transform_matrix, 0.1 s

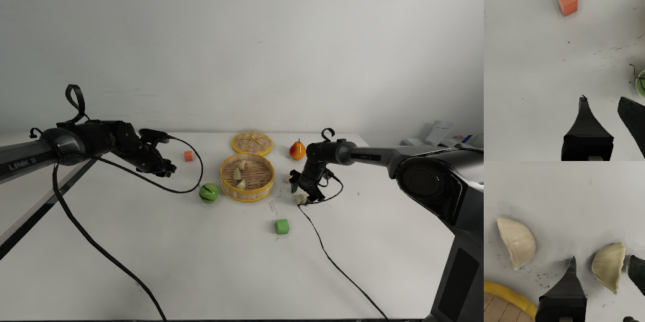R 381 -205 16, 1 1 -100, -86 -50 -1, 61. L 385 280 145, 41 -2 -91, -24 -97 -8, 38. Camera 19 32 529, 74 -2 -68, -1 -100 2
right matrix: 0.504 -0.863 0.006 0.381 -0.863 -0.504 0.005 -0.205 -0.002 -0.008 -1.000 0.016; gripper: 0.061
left matrix: 0.883 -0.236 0.407 0.385 -0.249 -0.968 -0.020 0.280 0.399 -0.084 -0.913 0.145; gripper: 0.038

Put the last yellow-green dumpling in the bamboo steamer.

right gripper: 0.020
left gripper: 0.040
